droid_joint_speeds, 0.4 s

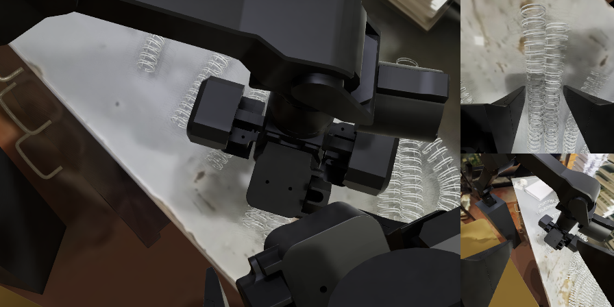R joints 0 69 73 -44 0 -1, 138 -79 278, 30 70 -65, 92 -38 1, 86. L joints 6 143 125 -75 0 98, 264 10 16, -3 3 -100, -44 90 4, 50. Camera 45 -119 714, 25 23 -94, 68 -74 0

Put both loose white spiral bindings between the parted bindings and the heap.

[0.00, 0.00, 0.00, 0.00, 0.00, 0.00, 0.00, 0.00, 0.00, 0.16, -0.15, 0.00, 0.00, 0.42]
